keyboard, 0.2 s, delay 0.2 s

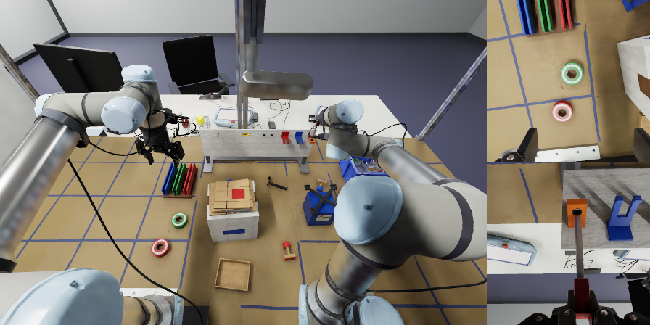R 340 573 797, 3 66 75, -100 1 2, 15. L -278 542 496, -5 100 -7, 99 4 -14, 87. Camera 926, 0 73 68, 100 0 0

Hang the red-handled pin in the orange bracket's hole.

R> f17 x15
